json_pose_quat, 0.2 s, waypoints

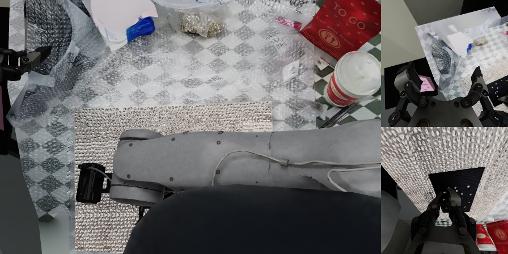R 250 116 46, -2 0 -100, 100 0 -2, 6. L 458 355 235, 80 -20 -57, -26 -97 -2, 121. Camera 169 37 1024, 20 2 -98, 10 -100 0
{"right": {"position": [0.250, 0.116, 0.046], "rotation": [0.009, -0.707, -0.707, 0.007], "gripper": 0.006}, "left": {"position": [0.458, 0.355, 0.235], "rotation": [0.052, 0.878, -0.120, 0.461], "gripper": 0.121}}

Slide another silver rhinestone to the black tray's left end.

{"right": {"position": [0.243, 0.120, 0.038], "rotation": [0.008, -0.710, -0.704, 0.008], "gripper": 0.005}}
